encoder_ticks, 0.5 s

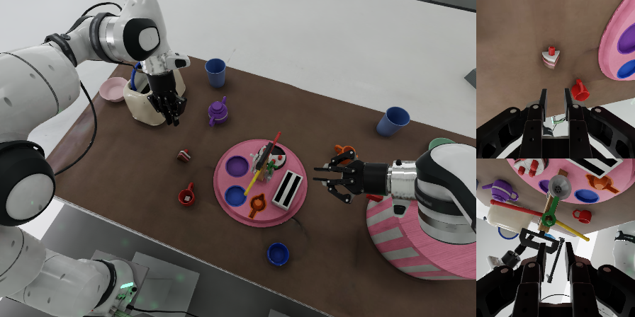R joints -9 -9 20 -132 70 113 43, 469 -107 223, 0 84 -54, -93 -20 -30, 23. L joints 0 11 -2 -100 -11 89 6, 510 366 165, -38 -22 -90, -1 -97 24, 24. Camera 151 -4 859, 40 16 -90, 36 -93 -1
1943,1951,2270,547,2843,3338,2533,23,2044,2170,2027,909,1919,3058,2121,24

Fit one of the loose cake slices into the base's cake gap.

1916,1933,2245,617,2663,3278,2468,23,2026,2440,2012,1160,1955,2917,2131,24
